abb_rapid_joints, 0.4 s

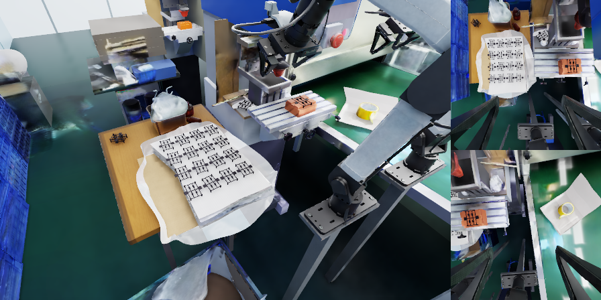R joints -16 78 94 -82 -6 -11, 277 -222 433, 41 -1 -91, -6 -100 -1, 98. L joints 13 77 97 -84 6 11, 275 204 454, 45 -1 -89, 0 -100 1, 98. Camera -176 594 690, 66 -34 -67, -46 -89 0
T_ROB_R: MoveAbsJ [-15.8,77.9,93.5,-81.6,-5.6,-11.0], vmax, fine, tool0;
T_ROB_R: g_MoveTo 98.2;
T_ROB_L: MoveAbsJ [12.8,77.3,97.3,-84.0,6.2,11.0], vmax, fine, tool0;
T_ROB_L: g_MoveTo 98.2;

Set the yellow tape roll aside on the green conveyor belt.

T_ROB_R: MoveAbsJ [-23.0,81.3,85.0,-71.4,-7.4,-14.8], vmax, fine, tool0;
